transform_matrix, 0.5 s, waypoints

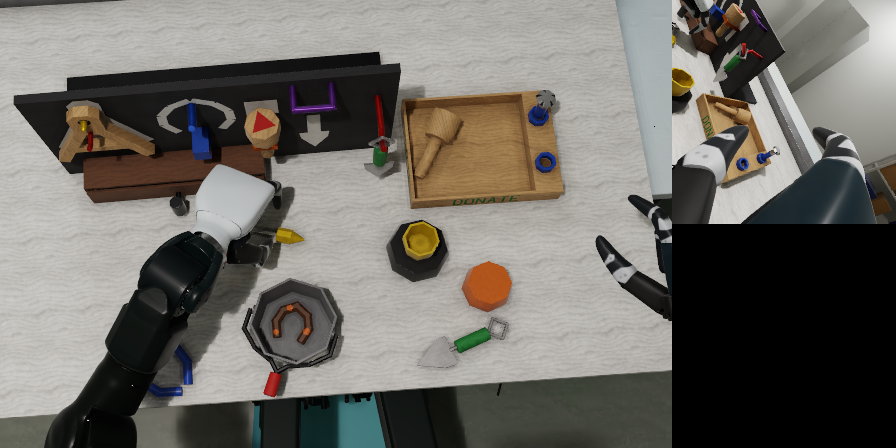R 443 -318 259, 76 63 -14, 48 -40 78, 57, tips -5 54 202, 1 123 199, -12 80 139, -35 88 135, -57 99 133. L 523 92 73, -7 -33 -94, 95 -30 3, 42, tips -17 75 181, -7 169 173, 5 111 123, 28 117 119, 51 127 115. Camera 150 28 1231, 30 -2 -95, -6 -100 0
right matrix: -0.437 0.477 0.762 0.443 0.661 -0.404 0.632 -0.318 0.609 0.781 -0.138 0.259; gripper: 0.057; thumb: -0.005 0.054 0.202; index: 0.001 0.123 0.199; middle: -0.012 0.080 0.139; ring: -0.035 0.088 0.135; little: -0.057 0.099 0.133
left matrix: 0.289 0.954 -0.072 0.523 0.896 -0.297 -0.329 0.092 -0.336 0.030 -0.941 0.073; gripper: 0.042; thumb: -0.017 0.075 0.181; index: -0.007 0.169 0.173; middle: 0.005 0.111 0.123; ring: 0.028 0.117 0.119; little: 0.051 0.127 0.115

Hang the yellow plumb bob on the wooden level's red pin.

right matrix: -0.438 0.477 0.762 0.443 0.661 -0.404 0.632 -0.318 0.610 0.781 -0.138 0.259; gripper: 0.062; index: 0.001 0.122 0.199
left matrix: 0.272 0.958 -0.094 0.522 0.896 -0.288 -0.338 0.089 -0.350 0.007 -0.937 0.070; gripper: 0.048; index: -0.007 0.168 0.173
